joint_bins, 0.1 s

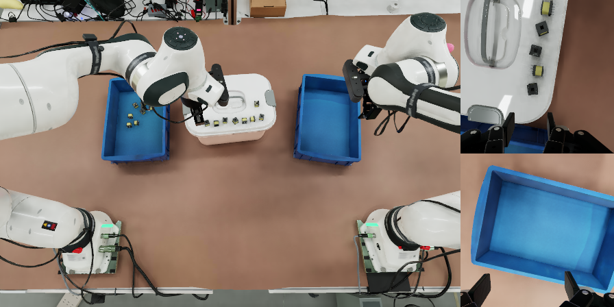R joints 12 -25 7 -150 4 126 -79, 373 -393 240, 1 0 -100, 99 11 1, 90. L joints -15 -2 -36 -127 1 125 25, 341 132 239, 1 1 -100, -97 -23 -2, 44. Camera -87 23 1040, 35 0 -94, 0 -100 -1

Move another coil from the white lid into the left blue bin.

128 128 128 128 128 128 128 255 128 128 128 128 128 128 128 126
